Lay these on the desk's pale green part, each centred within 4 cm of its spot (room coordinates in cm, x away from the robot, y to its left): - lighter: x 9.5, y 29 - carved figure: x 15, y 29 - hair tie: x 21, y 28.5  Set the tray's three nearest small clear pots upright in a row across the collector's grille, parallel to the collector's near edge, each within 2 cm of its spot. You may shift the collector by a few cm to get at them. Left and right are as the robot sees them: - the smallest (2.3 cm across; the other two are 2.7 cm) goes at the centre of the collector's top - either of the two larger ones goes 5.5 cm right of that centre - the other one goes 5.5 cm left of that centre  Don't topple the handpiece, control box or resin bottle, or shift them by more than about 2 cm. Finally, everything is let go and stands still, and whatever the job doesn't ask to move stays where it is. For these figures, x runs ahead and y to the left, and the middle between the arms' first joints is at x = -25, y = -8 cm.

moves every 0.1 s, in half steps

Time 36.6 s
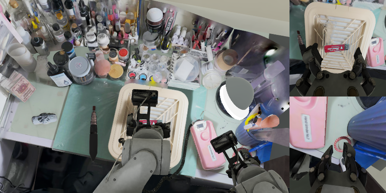C573 R573755281506591541587475543031e613676193 L506737306503587550600499495103e453698216

R498514498 L500514498
R496510499 L498508498
R498510498 L498504498
R496510499
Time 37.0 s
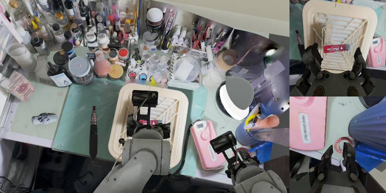C573 R573757281506591541587475543031e613677193 L506739306503587550600499495103e453698216

R498510498
R500500500 L500500500
R500500500
hold
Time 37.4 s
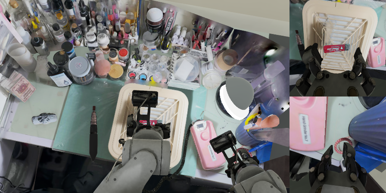C573 R573757281506591541587475543031e613677193 L506739306503587550600499495103e453698216

hold
R500500500502500500475 L500500500500500500460
R500500500502500500475 L500500500500500500460
R497502496500500500485 L500500500500500500471
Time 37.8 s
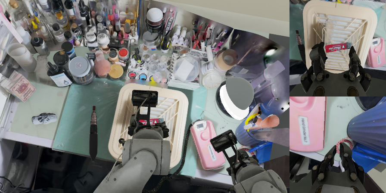C573 R574757282506591542587474543009e613677193 L506739306503587550600499495071e453698216

R497502494 L500502498500500500490
R496490490 L499484496504500497492
R494478489 L499466494505500495492
R487468484501498506490 L498450488514500485500
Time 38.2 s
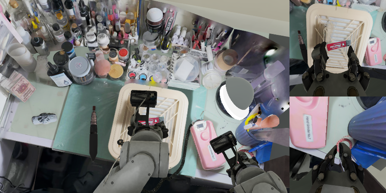C573 R572754280505591541587476543003e614675193 L506734305506585553600496495063e452698214

R480464477501498508500 L500444486521500478500
R486474476501500506506 L498470486514500487500
R489484484501500504506 L499492492
R494490489500500502505
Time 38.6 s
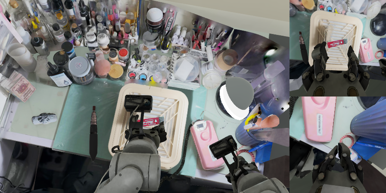C573 R570750276502591542588479543001e616672190 L506729304512580559599489495062e448699208

R492490491
R492490489500498502500
R494490489500498502505
R497490492500500502505
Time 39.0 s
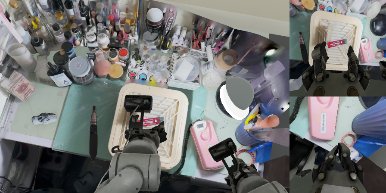C573 R568748274500591541588480544001e617671190 L505729304512579560599489495062e448699208

R497494496
hold
hold
hold
R498500498494502499509 L500504502498508500500
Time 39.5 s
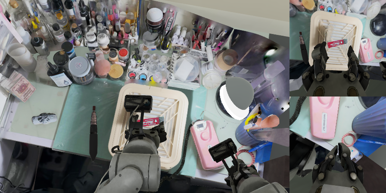C573 R568748274500591541588480543003e617671190 L506729303513580559599489493062e448699209

R495500497485504496509 L501508504498518502500
R492498499479508496522 L497510507499528506500
R488500500477510496517 L495512509497534509500
R486500500475510496526 L494512511497536509500
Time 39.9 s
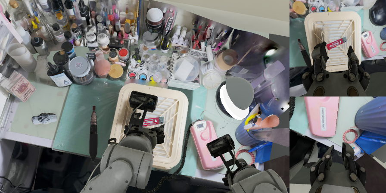C573 R568748272506597525590484541028e614675195 L506731304522581554596493472062e442700213

R486500498475510496517 L494512511497536507500
R489498506487506498510e495502541 L493512507495534509495
R491498508e509484529 L493510509496534511495
R503498504 L497506509495536509495
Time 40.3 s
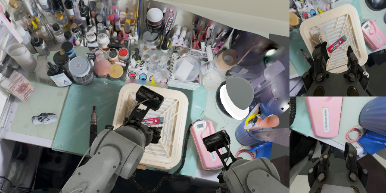C573 R566748272508598517591486539041e612677202 L506733305531584545585497448058e437699220

R504500501 L495506509495536509500
L493504509496534511500
Re512482512 L493502507496534511500
Re513478516 L495498507496536511500
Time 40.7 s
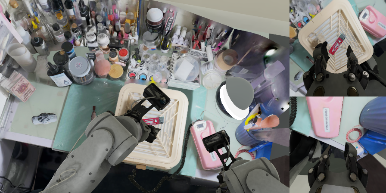C573 R566748272507598516591487539041e613675204 L506734305535588533568500427056e433698228

R507498503 L493496507496534511500
R505500503 L495494507494534511495
L495492507494534513495e479474567
Re508484511 L497488507494534513494e476468573
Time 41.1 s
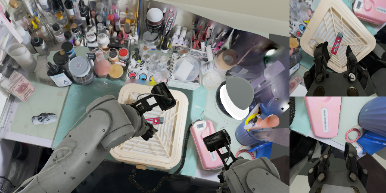C573 R566748272508598517591486539041e614674205 L506733306535592520548501412051e430694239

Re511480514 L493488507495536515500
R506498501 L495486505496532513500
R504498501 L493484505496528513500e465444579
L492488503496524513500e471446568
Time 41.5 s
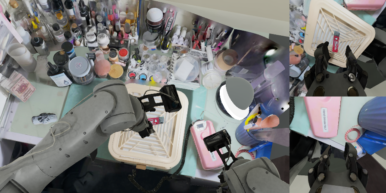C573 R566748272508598517591486539041e615671206 L505731305531595508527499404049e425686253

L493488509500520510500
Re508484511 L497488505497520509500
Re508484511 L496492503497512507500e492466534
R505498503 L495496507e493480517
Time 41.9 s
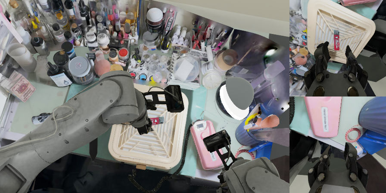C573 R566748272508598516591486539041e616670208 L505729306527596504517499401049e424679261

hold
hold
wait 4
L500504502
L502510502
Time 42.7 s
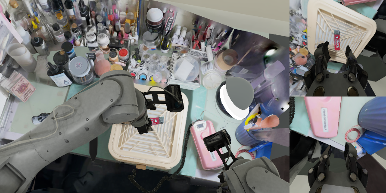C573 R566748272508598516591486539041e616669208 L505729306526596504517499401049e423678262

L502512502
L504512499500502502495e490472522
L506514499500502502495e487466529
L497512507
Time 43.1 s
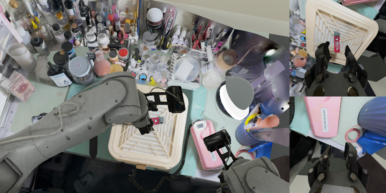C573 R566748272508598516591486539041e616669208 L506732306526596504516499401044e422674264

L499512504
L502514502e499480516
L504512501500500502500e498474521
L497512505
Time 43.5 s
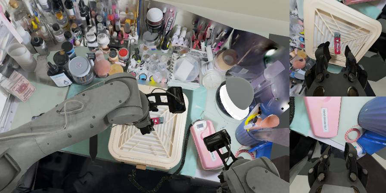C573 R566748272508598516591486539041e616669208 L506734307525597504517499401044e421671267

L500512502
L502514500
L504514497e500482512
L501514496e498480514
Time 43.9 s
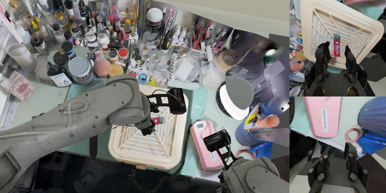C573 R566748272508598516591486539041e616669208 L507737306525597504517499401044e422670268

L494512503
L496510503
L500510500
L502508498e501488508
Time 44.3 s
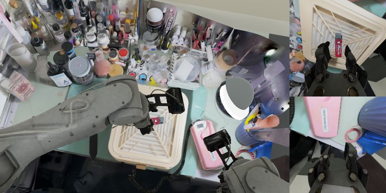C573 R566748272508598516591486539041e616669208 L506739307525597504517500401044e421669269

L501510496e502486510
L498506502
L498508502
L500508500
